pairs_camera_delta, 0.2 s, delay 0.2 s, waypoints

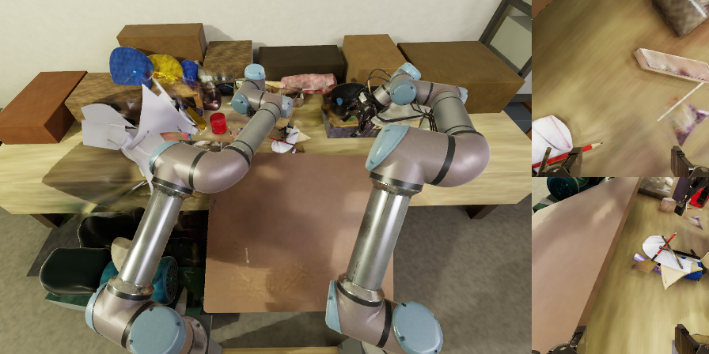R 349 -207 1136, -53 54 66, -23 -84 50, 88. L -28 -245 1272, 5 50 86, -73 -57 38, 88. Camera 922, -2 -63 -78

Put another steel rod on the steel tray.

R: position x=+0 y=+0 z=+0 rotation rx=+0.2 ry=-0.1 rz=-0.2 | L: position x=+151 y=+16 z=-9 rotation rx=+2.8 ry=+10.3 rz=+10.1
